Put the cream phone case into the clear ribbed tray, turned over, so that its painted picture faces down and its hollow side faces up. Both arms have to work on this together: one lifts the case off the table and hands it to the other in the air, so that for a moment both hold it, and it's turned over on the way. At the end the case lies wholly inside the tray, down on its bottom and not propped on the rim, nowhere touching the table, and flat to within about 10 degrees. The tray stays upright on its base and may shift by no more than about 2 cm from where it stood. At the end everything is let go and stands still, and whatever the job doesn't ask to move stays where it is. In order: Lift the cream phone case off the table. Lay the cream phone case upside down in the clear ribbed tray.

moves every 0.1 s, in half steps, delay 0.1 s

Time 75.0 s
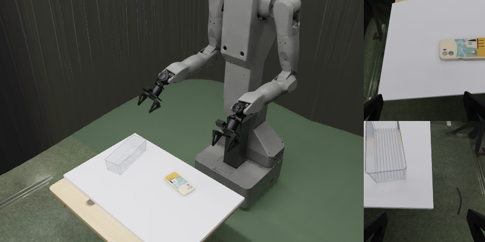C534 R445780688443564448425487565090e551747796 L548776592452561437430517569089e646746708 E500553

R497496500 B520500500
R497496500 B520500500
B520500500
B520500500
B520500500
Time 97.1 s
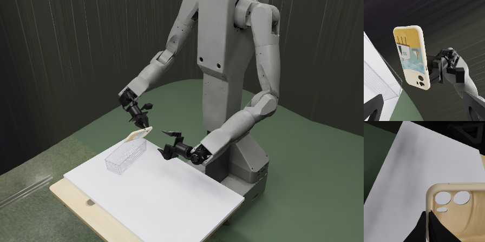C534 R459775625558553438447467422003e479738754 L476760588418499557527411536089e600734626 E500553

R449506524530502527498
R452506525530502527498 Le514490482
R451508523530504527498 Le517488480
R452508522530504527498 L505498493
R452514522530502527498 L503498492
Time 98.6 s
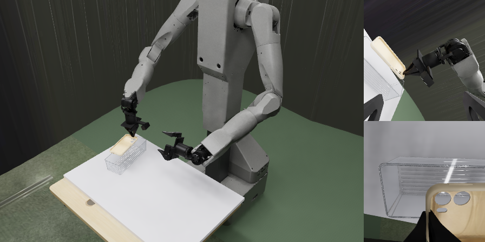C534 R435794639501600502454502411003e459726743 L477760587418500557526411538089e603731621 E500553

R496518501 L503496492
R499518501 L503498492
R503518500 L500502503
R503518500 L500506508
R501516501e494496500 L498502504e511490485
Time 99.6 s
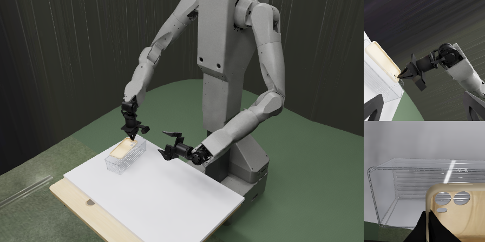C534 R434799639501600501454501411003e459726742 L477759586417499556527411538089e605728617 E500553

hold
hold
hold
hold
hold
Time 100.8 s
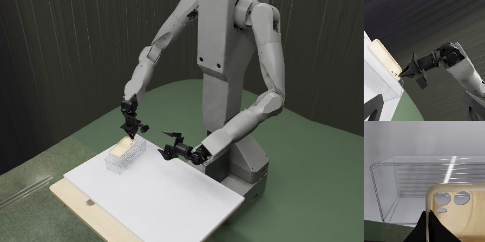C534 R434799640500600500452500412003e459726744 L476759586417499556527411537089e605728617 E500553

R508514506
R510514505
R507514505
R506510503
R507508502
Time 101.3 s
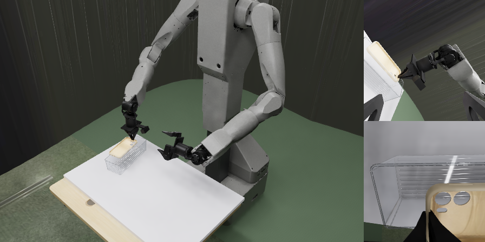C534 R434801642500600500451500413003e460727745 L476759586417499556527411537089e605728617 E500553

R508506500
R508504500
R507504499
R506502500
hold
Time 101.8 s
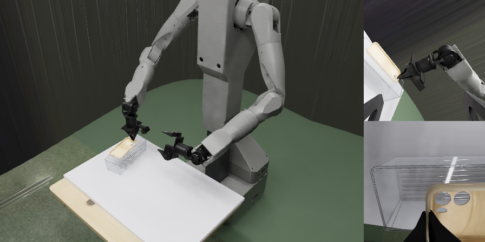C534 R435802642500600501451501413003e460727745 L476759586417499556527411537089e605728617 E500553

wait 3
R501504501
R504506502
R504510502
R503512500
R500518500
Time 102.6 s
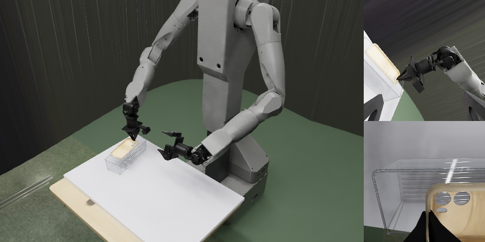C534 R435803642501600501451501413003e460727745 L476759586417499556527411537089e605728617 E500553

R499520499
R501526499
R503532500
R504536499
R503538500
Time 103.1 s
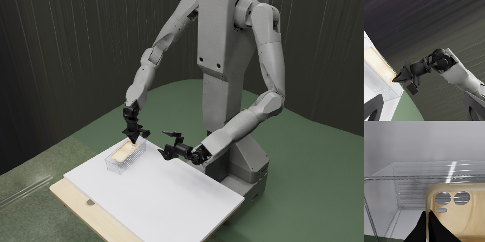C534 R435809642501600500450501413003e462729743 L476759586417499556527411537089e605728617 E500553

R501538499
R501534499
R501530499
R501526499
R500520500
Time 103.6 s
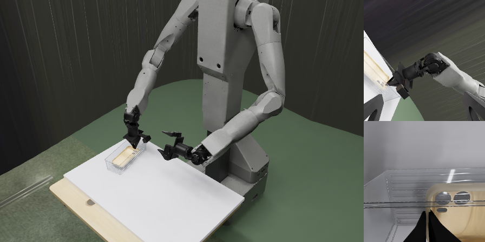C534 R436817642501600501450501413003e465730741 L476759586417499556527411537089e605728617 E500553

R499516499
R499510499
R499506499
R499502499500500503514
R499500496500500503512
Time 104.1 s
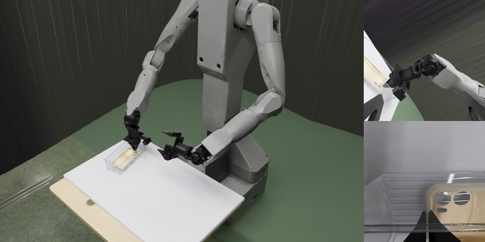C534 R436820642501600501450501413004e466731740 L476759586417499556527411537089e605728617 E500553

R500498497500500500510
hold
hold
hold
R499488499
R500476500
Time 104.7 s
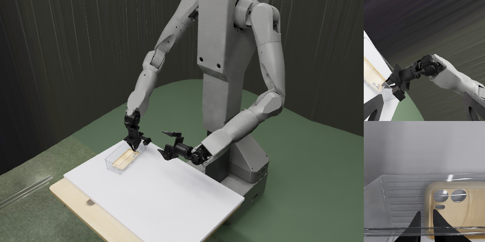C534 R436820642500600501451501413014e466731740 L476759586417499556527411537089e605728617 E500553

R499452501
R494434503
R490414504
R491404502
R494412500
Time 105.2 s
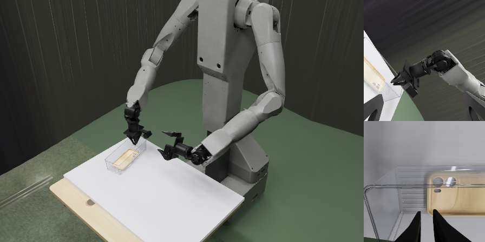C534 R437809642501600501451502413014e463729743 L476759586417499556527411537089e605728617 E500553

R493426498
R493456498
R494482500
R496498501
hold
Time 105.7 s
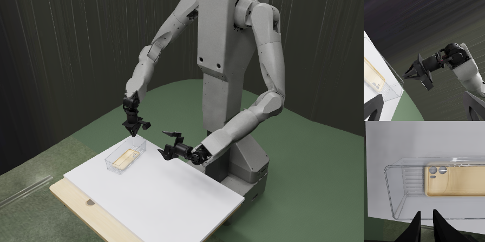C534 R436795642501600501451501413014e459726747 L476759586417499556527411537089e605728617 E500553

hold
hold
hold
hold
hold
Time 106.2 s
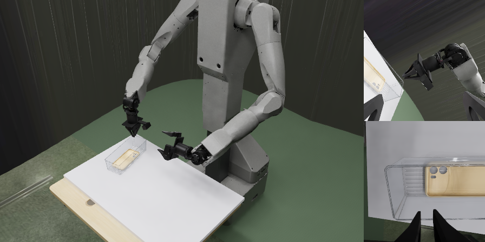C534 R436795642501600501451501413014e459726747 L476759586417499556527411537089e605728617 E500553

hold
hold
hold
hold
hold
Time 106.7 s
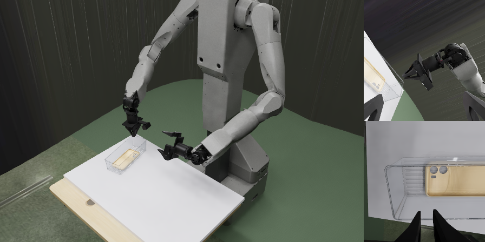C534 R436795642501600501451501413014e459726747 L476759586417499556527411537089e605728617 E500553

hold
hold
hold
hold
hold
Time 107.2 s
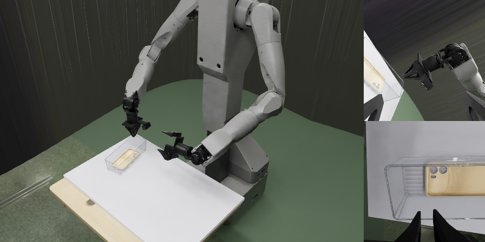C534 R436795642501600501451501413014e459726747 L476759586417499556527411537089e605728617 E500553

done
